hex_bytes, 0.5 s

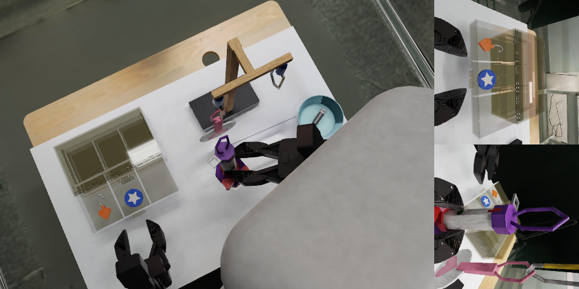R 28 816 105, -89 46 2, 11 16 98, 30. L -185 917 -29, -32 64 69, 91 2 41, 50. Camera 1023, 0 98 18, 100 0 0

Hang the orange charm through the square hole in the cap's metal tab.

800800800800800800FFF9B45FF85F71C6249BE750
